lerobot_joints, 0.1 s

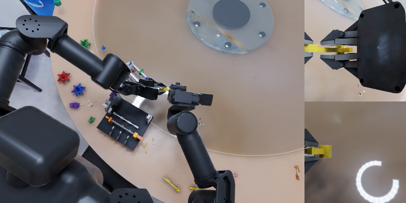R joints -39 -50 50 -119 -155 -28 -67, 475 -139 201, 35 35 -87, -82 -33 -47, 17. L joints 88 156 63 -109 72 24 32, 464 -93 191, 59 -56 -59, -81 -33 -49, 13. Camera 162 -221 1010, 26 16 -95, 52 -85 0
{"right_j1.pos": -39.1, "right_j2.pos": -49.6, "right_j3.pos": 49.7, "right_j4.pos": -119.0, "right_j5.pos": -155.0, "right_j6.pos": -28.2, "right_j7.pos": -67.0, "right_grip.pos": 16, "left_j1.pos": 87.6, "left_j2.pos": 155.9, "left_j3.pos": 62.7, "left_j4.pos": -108.9, "left_j5.pos": 71.6, "left_j6.pos": 24.4, "left_j7.pos": 32.0, "left_grip.pos": 13}

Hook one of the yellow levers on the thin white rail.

{"right_j1.pos": -39.1, "right_j2.pos": -50.3, "right_j3.pos": 49.1, "right_j4.pos": -120.1, "right_j5.pos": -155.4, "right_j6.pos": -28.7, "right_j7.pos": -67.5, "right_grip.pos": 22, "left_j1.pos": 87.6, "left_j2.pos": 155.9, "left_j3.pos": 62.7, "left_j4.pos": -108.9, "left_j5.pos": 71.6, "left_j6.pos": 24.4, "left_j7.pos": 32.0, "left_grip.pos": 0}
